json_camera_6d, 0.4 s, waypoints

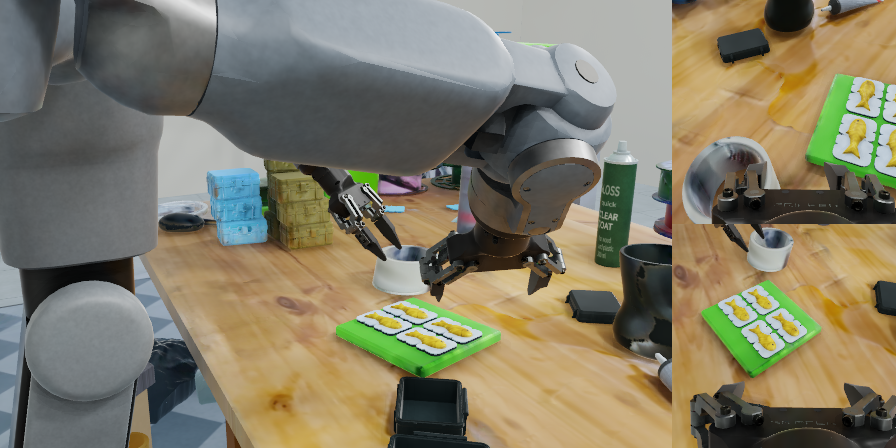R 156 76 729, 5 52 85, 100 -8 -1, 93. L 84 40 1077, 61 79 -9, -48 28 -83, 56. Camera 413, -1 -96 -27
{"right": {"position": [0.156, 0.076, 0.729], "rotation": [-0.058, -0.851, 0.522, 0.997, -0.077, -0.015], "gripper": 0.093}, "left": {"position": [0.084, 0.040, 1.077], "rotation": [0.628, -0.548, -0.553, -0.484, 0.281, -0.829], "gripper": 0.056}}

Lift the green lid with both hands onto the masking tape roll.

{"right": {"position": [0.161, 0.084, 0.751], "rotation": [-0.142, -0.830, 0.539, 0.990, -0.104, 0.100], "gripper": 0.093}, "left": {"position": [0.076, 0.044, 1.068], "rotation": [0.621, -0.519, -0.588, -0.530, 0.274, -0.802], "gripper": 0.059}}
